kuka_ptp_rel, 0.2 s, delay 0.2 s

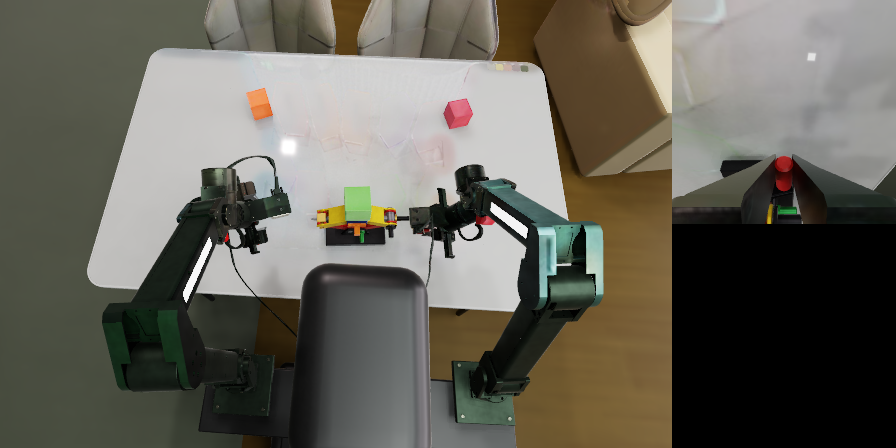R joints 5 116 69 -41 -23 -87, 347 -162 72, -2 41 -91, -100 -3 1, 13. L joints 5 91 56 -33 11 78, 352 248 152, 37 -18 -91, 91 27 32, 63. Camera 46 49 949, 34 2 -94, 3 -100 -1

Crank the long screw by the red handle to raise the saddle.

R: PTP_REL {A1 0.01, A2 1.58, A3 5.20, A4 -4.20, A5 -0.19, A6 -0.23}
R: GRIP(0.0)
L: GRIP(63.5)
